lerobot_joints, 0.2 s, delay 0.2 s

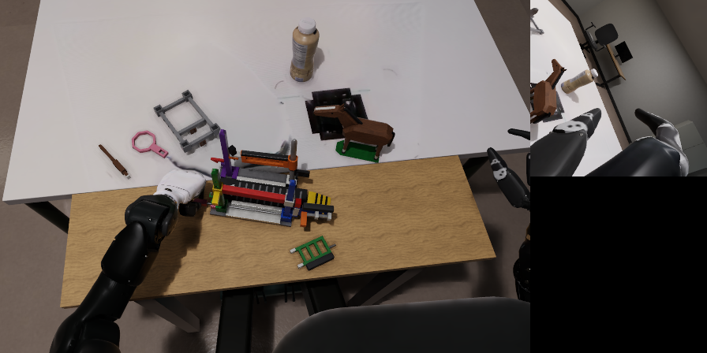R joints -5 -42 -8 -23 -10 4 -18, 426 -341 316, 85 52 -1, 25 -39 89, 35, tips -1 88 172, -2 142 179, -14 100 120, -32 100 120, -50 102 118. L joints -35 31 -26 0 50 10 -52, 485 183 24, -4 -19 -98, 97 -24 0, 10, tips -1 105 161, -4 137 172, 7 102 116, 26 106 115, 44 111 111. Camera 117 64 872, 44 -3 -90, -8 -100 0
{"right_j1.pos": -5.4, "right_j2.pos": -41.8, "right_j3.pos": -8.4, "right_j4.pos": -22.8, "right_j5.pos": -9.7, "right_j6.pos": 4.0, "right_j7.pos": -17.6, "right_grip.pos": 35, "right_thumb_x.pos": -0.6, "right_thumb_y.pos": 88.5, "right_thumb_z.pos": 172.3, "right_index_x.pos": -1.5, "right_index_y.pos": 142.4, "right_index_z.pos": 179.0, "right_middle_x.pos": -14.3, "right_middle_y.pos": 100.1, "right_middle_z.pos": 119.8, "right_ring_x.pos": -32.0, "right_ring_y.pos": 99.9, "right_ring_z.pos": 119.6, "right_little_x.pos": -50.3, "right_little_y.pos": 102.4, "right_little_z.pos": 118.4, "left_j1.pos": -35.3, "left_j2.pos": 30.5, "left_j3.pos": -26.4, "left_j4.pos": 0.5, "left_j5.pos": 49.8, "left_j6.pos": 9.9, "left_j7.pos": -52.1, "left_grip.pos": 11, "left_thumb_x.pos": -1.0, "left_thumb_y.pos": 105.3, "left_thumb_z.pos": 161.3, "left_index_x.pos": -3.7, "left_index_y.pos": 136.5, "left_index_z.pos": 172.2, "left_middle_x.pos": 7.3, "left_middle_y.pos": 102.1, "left_middle_z.pos": 116.0, "left_ring_x.pos": 26.2, "left_ring_y.pos": 106.3, "left_ring_z.pos": 114.8, "left_little_x.pos": 44.2, "left_little_y.pos": 110.9, "left_little_z.pos": 111.4}

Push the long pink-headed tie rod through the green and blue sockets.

{"right_j1.pos": -5.4, "right_j2.pos": -41.8, "right_j3.pos": -8.4, "right_j4.pos": -22.8, "right_j5.pos": -9.7, "right_j6.pos": 4.0, "right_j7.pos": -17.6, "right_grip.pos": 39, "right_thumb_x.pos": -0.6, "right_thumb_y.pos": 89.2, "right_thumb_z.pos": 172.0, "right_index_x.pos": -1.5, "right_index_y.pos": 142.0, "right_index_z.pos": 178.9, "right_middle_x.pos": -14.3, "right_middle_y.pos": 100.1, "right_middle_z.pos": 119.8, "right_ring_x.pos": -32.0, "right_ring_y.pos": 100.0, "right_ring_z.pos": 119.4, "right_little_x.pos": -50.3, "right_little_y.pos": 102.4, "right_little_z.pos": 118.4, "left_j1.pos": -35.2, "left_j2.pos": 29.3, "left_j3.pos": -26.9, "left_j4.pos": -0.8, "left_j5.pos": 51.0, "left_j6.pos": 11.1, "left_j7.pos": -53.2, "left_grip.pos": 0, "left_thumb_x.pos": -1.0, "left_thumb_y.pos": 105.2, "left_thumb_z.pos": 161.3, "left_index_x.pos": -3.7, "left_index_y.pos": 136.2, "left_index_z.pos": 172.1, "left_middle_x.pos": 7.3, "left_middle_y.pos": 102.1, "left_middle_z.pos": 116.0, "left_ring_x.pos": 26.2, "left_ring_y.pos": 106.3, "left_ring_z.pos": 114.8, "left_little_x.pos": 44.2, "left_little_y.pos": 110.9, "left_little_z.pos": 111.4}
